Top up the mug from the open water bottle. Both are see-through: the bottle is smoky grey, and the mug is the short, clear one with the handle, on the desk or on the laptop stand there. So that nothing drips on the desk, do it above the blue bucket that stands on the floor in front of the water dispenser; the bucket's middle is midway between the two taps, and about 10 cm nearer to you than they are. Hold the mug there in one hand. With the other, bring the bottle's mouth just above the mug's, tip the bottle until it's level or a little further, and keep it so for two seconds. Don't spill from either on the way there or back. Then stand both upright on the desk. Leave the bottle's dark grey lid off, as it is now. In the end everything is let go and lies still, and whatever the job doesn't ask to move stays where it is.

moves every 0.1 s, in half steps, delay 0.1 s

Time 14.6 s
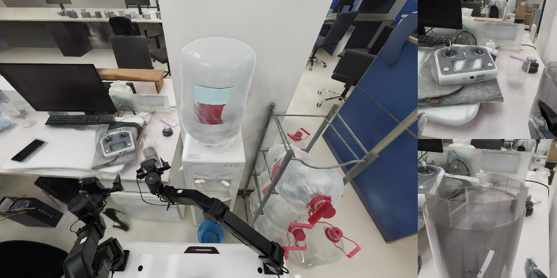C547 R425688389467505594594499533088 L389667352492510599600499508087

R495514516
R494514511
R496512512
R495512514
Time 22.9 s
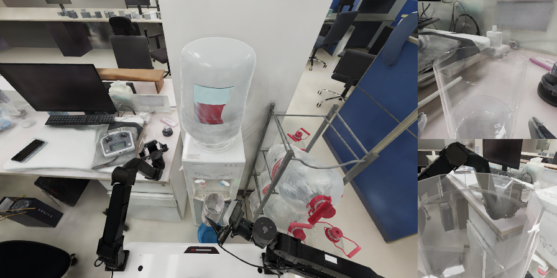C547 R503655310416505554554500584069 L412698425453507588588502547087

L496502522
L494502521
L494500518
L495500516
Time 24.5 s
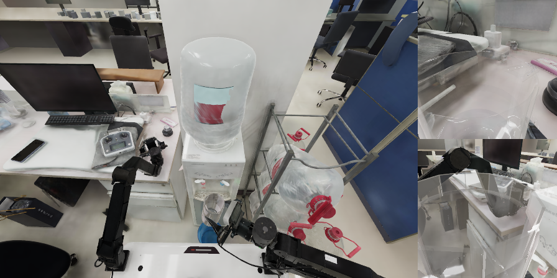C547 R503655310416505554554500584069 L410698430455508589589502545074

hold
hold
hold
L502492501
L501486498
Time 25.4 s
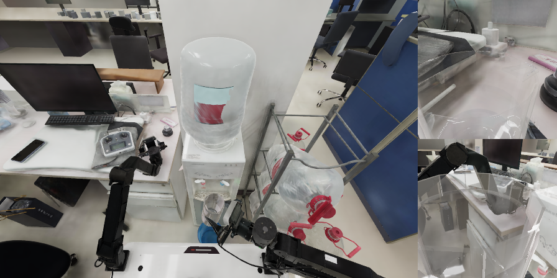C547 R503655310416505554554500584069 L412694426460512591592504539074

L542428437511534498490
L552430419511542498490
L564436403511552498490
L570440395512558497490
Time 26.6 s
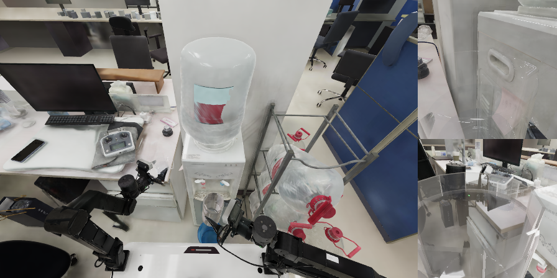C547 R503655310416511553553499585069 L449673365562509578579497438074

R502508501493502490490 L595468399506556499490
R502510501494502491490 L598466406506554499490
R502510501495502494490 L606468417504554501490
R502508501496502495490 L612468426504554501490
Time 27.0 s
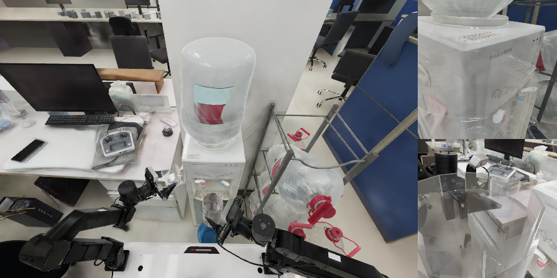C547 R503655309416515552553499585069 L469669347586509550550496414074

R502506501 L617464443506552499490
R502504501 L620462452507550498490
R503506502 L614468467507546498490
R502504501 L609472477507544498490
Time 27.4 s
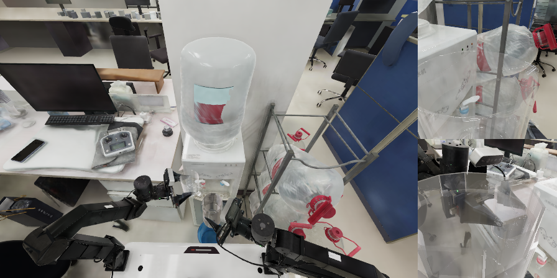C547 R503656309417517553554499584069 L492664338598508518519496402074

L590476487504536498490
L572480491504532498490
L547486497505522496490
L530488500505514496490
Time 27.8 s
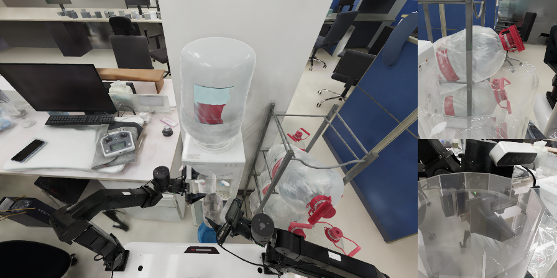C547 R503656309417517553554499584069 L504663336600508500500495400074

L514488501505506496490
L509488502505502496490
L505490504505500496490
L505490504507500498490
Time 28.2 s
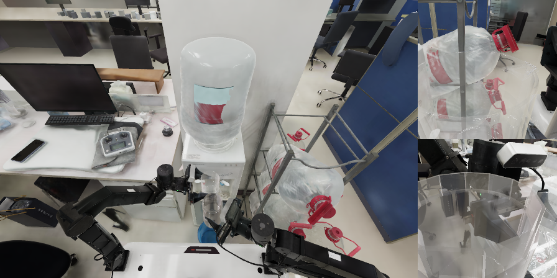C547 R503656309417517553554499584069 L505662336600508498498495400074

L505490504507500498490
L505490504505500496490
L503490502
L500494503
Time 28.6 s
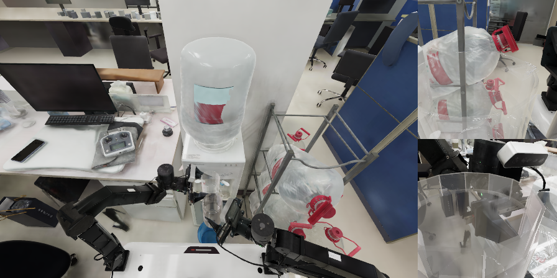C547 R503656309417517553554499584069 L505662336600508498498497400074

L500494503
hold
hold
hold
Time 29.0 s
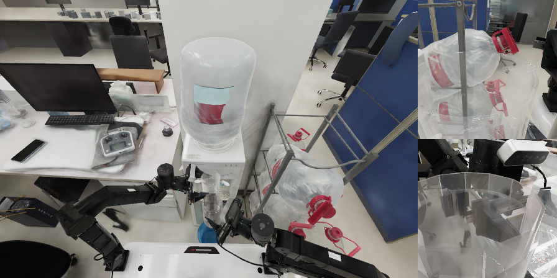C547 R503656309417517553554499584069 L505661336600507498498498400074

hold
R500498500496500499490
R500496500490500500490
R500490503480498500490
R499488502473498500490
R498484499463496500490
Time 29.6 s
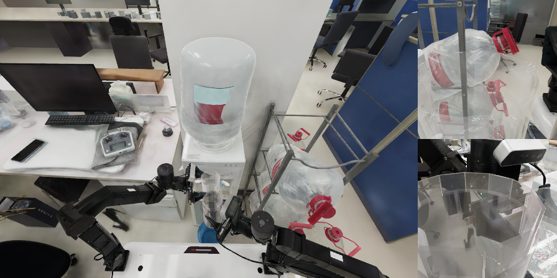C547 R503653310418522552555508583069 L505661336600507498498498400074

R498484496456494499490
R498486496451494499490
R498488496448494499490
R498490496447494498490
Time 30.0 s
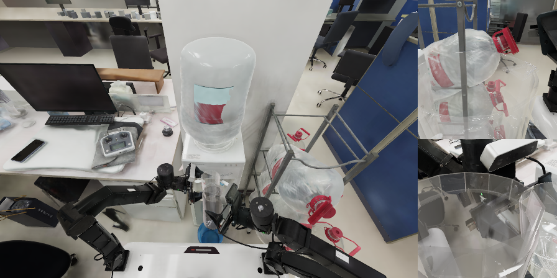C547 R503649311417537542554534577069 L505661336600507498498498400074

R498490496446492499490
R498488496447492501490
R498488493447490501490
R497490490447490501490
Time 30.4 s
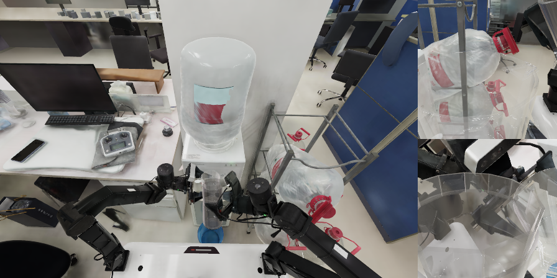C547 R503645313417547529554556563069 L505661336600507498498498400074

R498492489444490501490
R498492489443490503490
R498490489443492503490
R498488486443490503490
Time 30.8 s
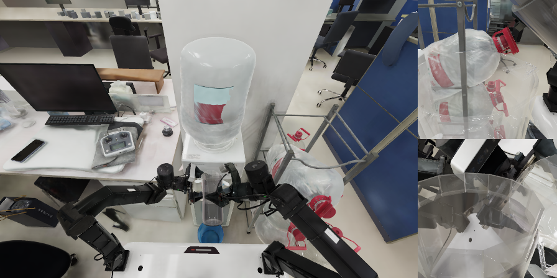C547 R503642315416553516553571547069 L505661336600507498498498400074

R496488485440490503490
R498486483439490505490
R499484484438492506490
R499482484438492506490
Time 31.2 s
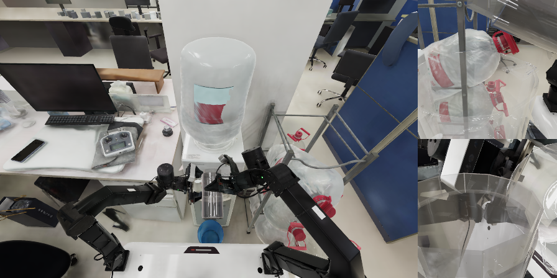C547 R503639318416555500553581524069 L505661336600507498498498400074

R499480482436492505490
R498478479441492506490
R498476479444494508490
R498478476454494508490
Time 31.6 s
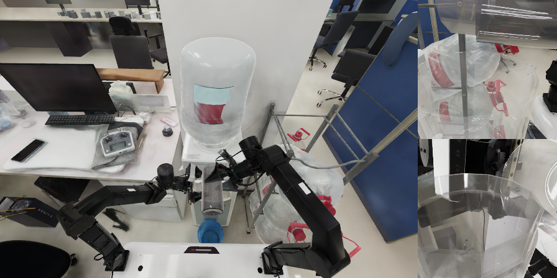C547 R503637320417554486554584501069 L505661336600507498498498400074

R497478473460494510490
R497480470470494510490
R497482470476494512490
R496482472480494513490
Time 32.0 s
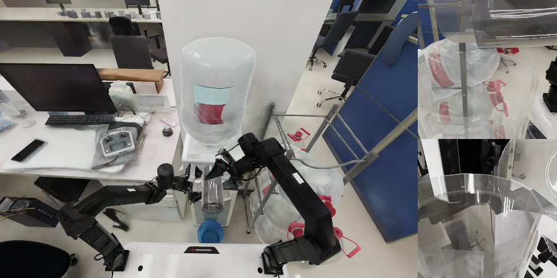C547 R503636321418553480555583494069 L505661336600507498498498400074

R496482472482496511490
R496482472482496511490
R497482473482496511490
R497484478483496510490
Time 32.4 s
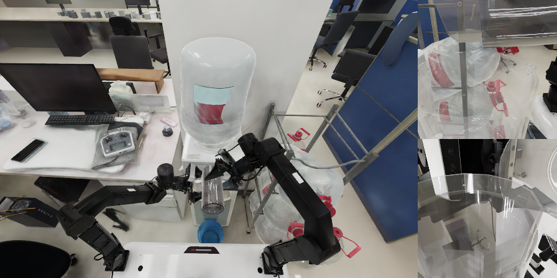C547 R503635319417550477553584491069 L505661336600507498498498400074

R496490485488498509490
R499494492494498505490
R500496497
hold
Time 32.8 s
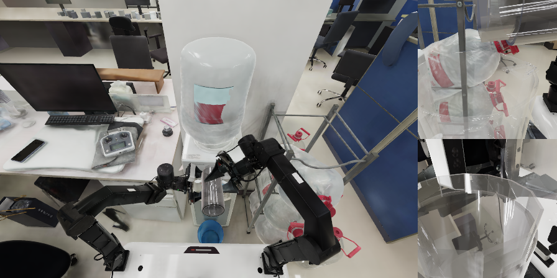C547 R503634317416547475551585488069 L505661336600507498498498400074

hold
hold
hold
hold
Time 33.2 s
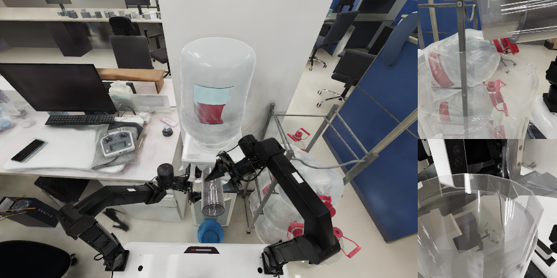C547 R502634317415547475551585488069 L505661336600507498498498400074

hold
hold
hold
hold
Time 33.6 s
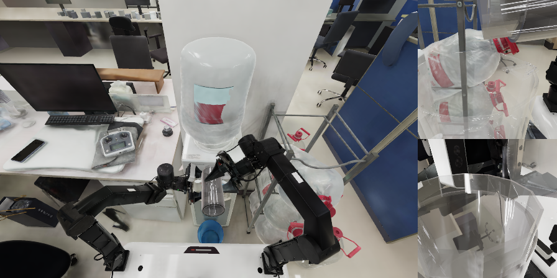C547 R502633317415547475551585488069 L505661336600507498498498400074

hold
hold
hold
hold
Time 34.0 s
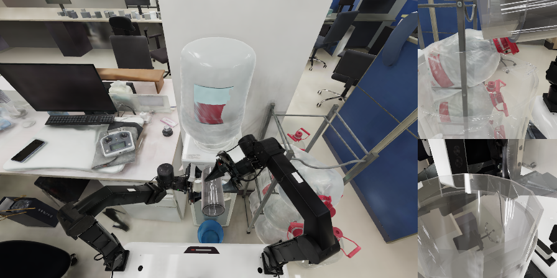C547 R502633317415547475551585488069 L505661336600507498498498400074

hold
hold
hold
hold
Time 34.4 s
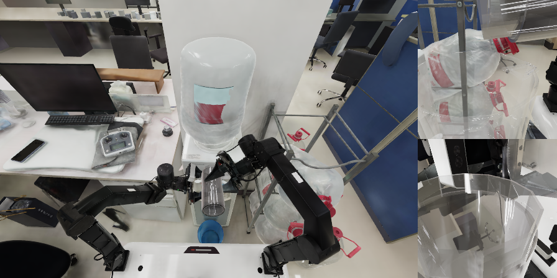C547 R502633317415547475551585488069 L505661336600507498498498400074

hold
hold
hold
hold
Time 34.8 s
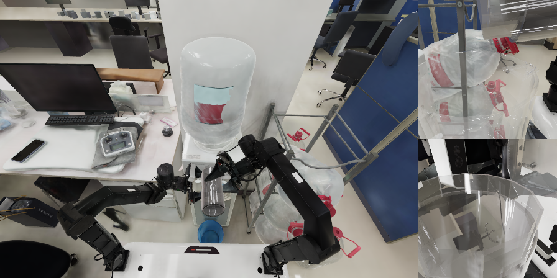C547 R502633317415547475551585488069 L505661336600507498498498400074

R500504497507500500490
R499506494513500500490
R500512490527500500490
R502520491538502499490
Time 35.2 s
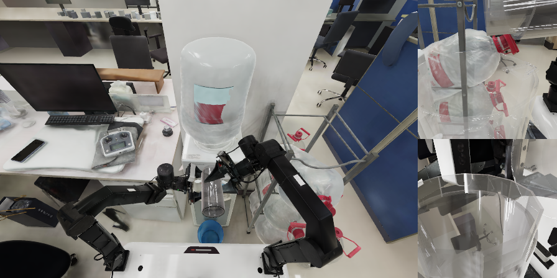C547 R502634316414546477549587495069 L505661336600507498498498400074

R502528491555504496490
R502530494565504496490
R502530497571506498490
R500530503574508498490
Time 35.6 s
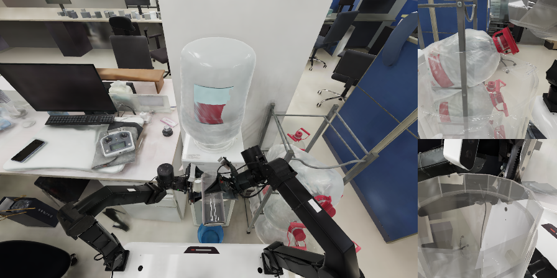C547 R503640309414551495548583529069 L505661336600507498498498400074

R501528508577510497490
R501524516577512497490
R500520520578514498490
R501518523582516501490
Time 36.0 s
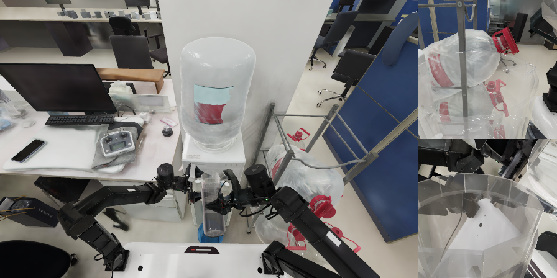C547 R503646306415551513548566557069 L505661336600507498498498400074

R500514527583516502490 L490502500500496500490
R499508532584518505490 L480502500500490500490
R501502533582520506490 L458506503500476500490
R502498534582522511490 L438510509501464498490
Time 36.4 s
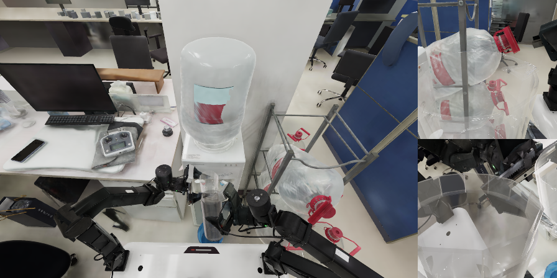C547 R503656304415540534547531583069 L500662336600507506506498400074

R503490537573522512490 L412518517501450498490
R504484538565522513490 L397522525501440498490
R505472536551522515490 L388528537501434498490
R507468535538520516490 L385532544501432498490
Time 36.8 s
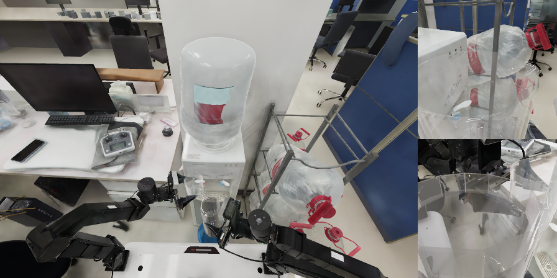C547 R502660305414528544547506588069 L483667338593507536536499407074

R508462533524520515490 L384538556500432500490
R509460532515520514490 L384540566501430498490
R509462532510520513490 L387540578503430500490
R509464532510520513490 L391538586504432498490
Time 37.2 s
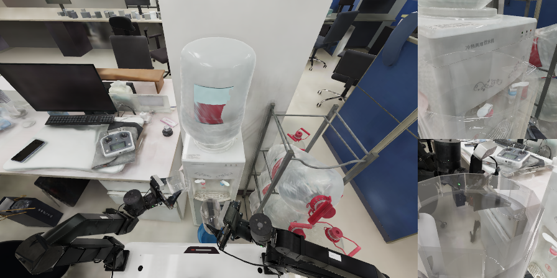C547 R502660306414524546547501588069 L459677351565510575576499434074

R509464532510518513490 L397532598505434496490
R508468526509516512490 L404528603507434498490
R505478516505512506490 L411522610507436498490
R506488512503508502490 L414522616507436498490
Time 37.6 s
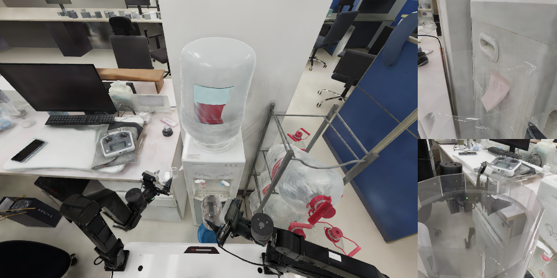C547 R502656309416519551552500585069 L445684368535509593593501465074

R502494507 L417522618504438498490
R500494503 L422524619501440498490
R500496500 L425522618498442499490
L427526618497444500490
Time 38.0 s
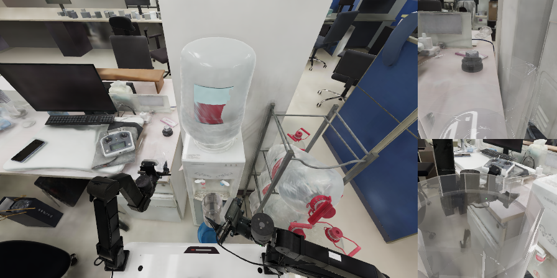C547 R503656310417518553554500584069 L430688395495506600600501505074

L427522618496446499490
L429518616496446499490
L438518601494454501490
L444522585494460501490
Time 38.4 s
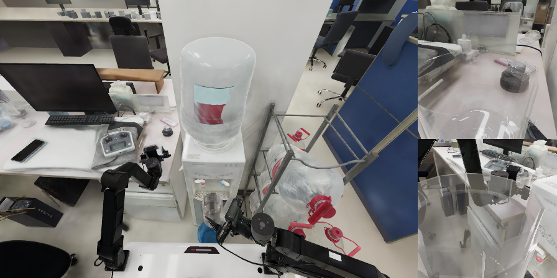C547 R503655310417518553554500584069 L420690417466506594594501534074

L457530561494470501490
L467532541496478499490
L480534517497486500490
L488530506497494500490
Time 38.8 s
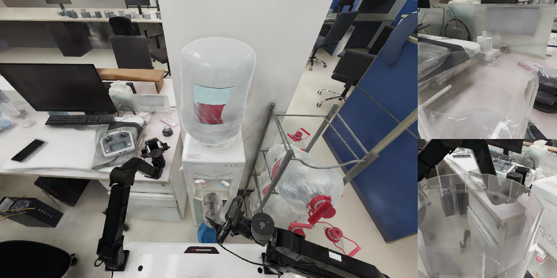C547 R503655310417518553554500584069 L416695425457507590590502543074

L493522500
L494512498
L494504498
L494500498
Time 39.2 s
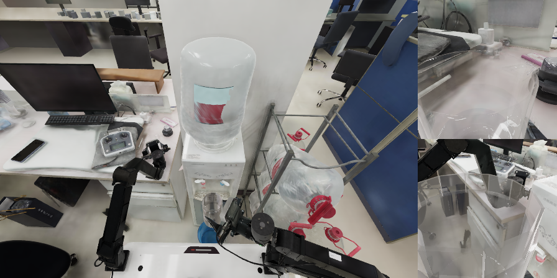C547 R503655310417518553554500584069 L415698425457508590590503543074

L494500498
L494500498
L494500498
L494500498
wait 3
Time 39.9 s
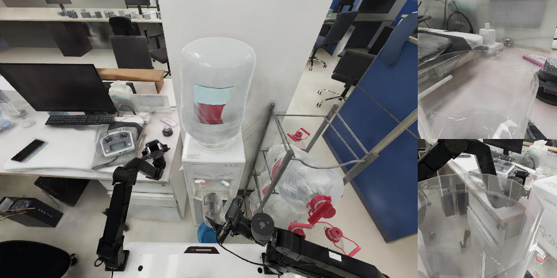C547 R503655310417518553554500584069 L415698425456508589590503544074

hold
hold
L501500498501500498516
L501500498500498500516
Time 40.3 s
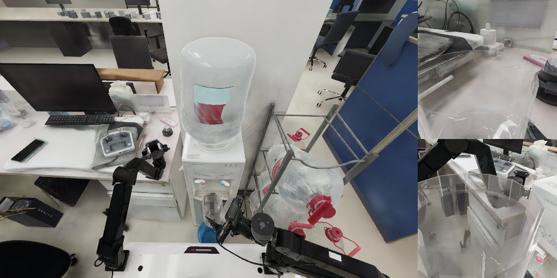C547 R503655310417518553554500584069 L415698425455507589590501545080

L500500500500498500513
L500508500
L503510500
L503510500
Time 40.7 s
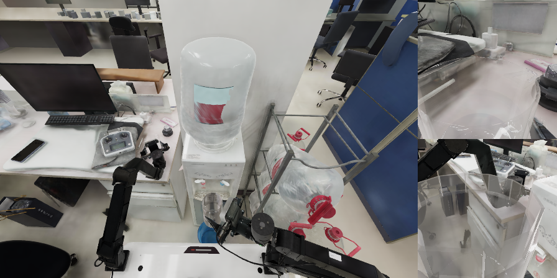C547 R503655310417518553554500584069 L414697425455506589589501545087

L503508500
L505504494
L508500486
R492502507500506500490 L514494471
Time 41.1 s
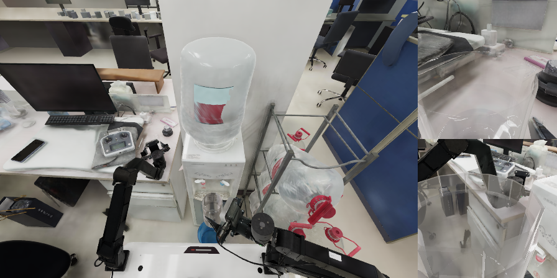C547 R503655310417518553554500584069 L415699424455508589589503545087

R486504512500510500490 L517484460
R473504527500520503490 L519470442506504499500
R464504538501530506490 L518466426506508499500
R448510556502542507490 L504454414506514499500
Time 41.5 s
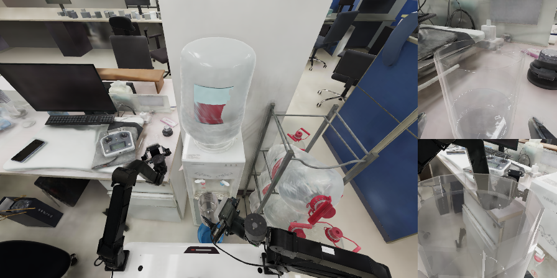C547 R498658313423520560561498579069 L418697413457509590590503543087

R436514570502550507490 L493448405506518499500
R428512581503554510490 L477442401506524499500
R423508587503554512490 L463440395506528499500
R419512592503552512490 L451438394504528498500
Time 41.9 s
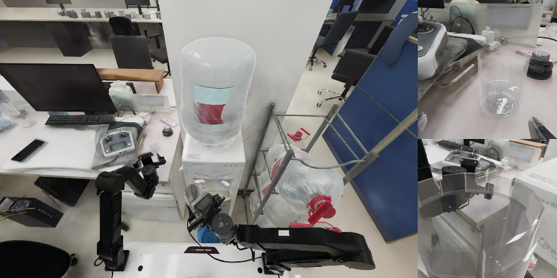C547 R483664327444520580581495558069 L414688393469509595595502531087

R420520595503550510490 L449440395504526498500
R420524598502544507490 L445444397503524500500
R423528597502540504490 L442454397498520499500
R423530597503532502490 L445460399496518499500
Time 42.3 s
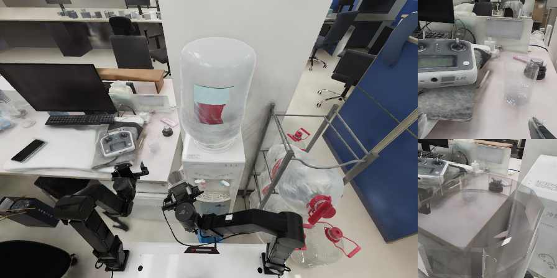C547 R462670348468516593595497533069 L399674369481506598598500519087

R423530597502526501490 L448466402493516500500
R423530600500518500490 L459478417493512500500
R424528598501512498490 L470490430491510498500
R422528599500502497490 L481500451490508497500
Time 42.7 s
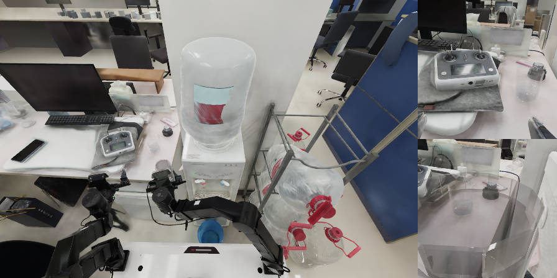C547 R445676368477514596597500523069 L389667354485507599599500515087

R417528598499494494490 L489500467491508498500
R423526590499490494490 L498504486494506498500
R432524582499488494490 L502500497
R446526562498488496490
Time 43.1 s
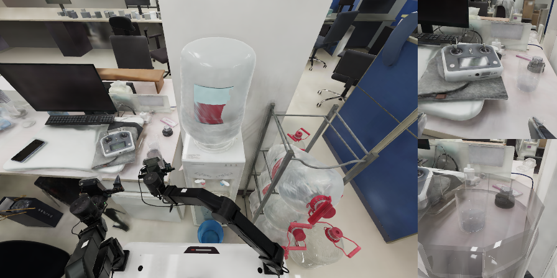C547 R432681384472514595596499528069 L388668351487511599599499513087

R457524548498488496490
R475524527500494497490
R488524513
R496520505
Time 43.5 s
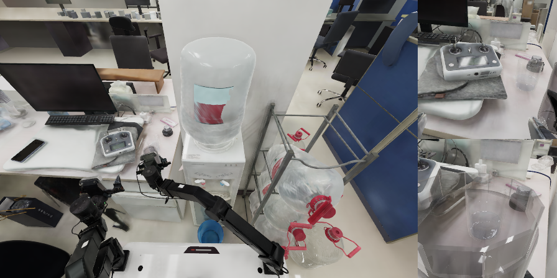C547 R426688391467516593594498533069 L389668351488510599599499512087

R499514502
R502508501
R503510500
R503510500
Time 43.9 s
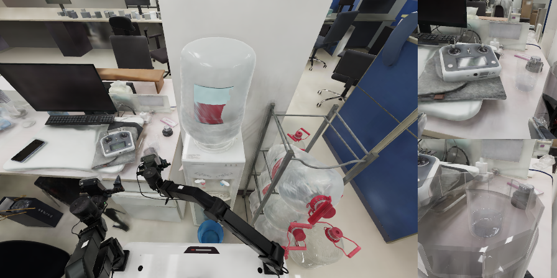C547 R425688391467514593594499533069 L389668351488510599599499512087

R503510500
R504510498
R506510499
R504510498
R504510498
R504510498
R504510498
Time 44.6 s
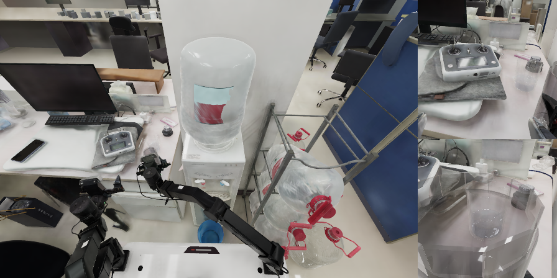C547 R425688391467514593594499533069 L389668351488510599599499512087

R504508501
R503510500
R503508500
R503508500
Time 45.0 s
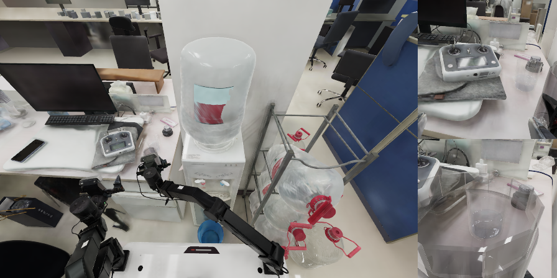C547 R425688391467514593594499533069 L389668351488510599599499512087

R503508500
R503506500
R503506500
R502506501
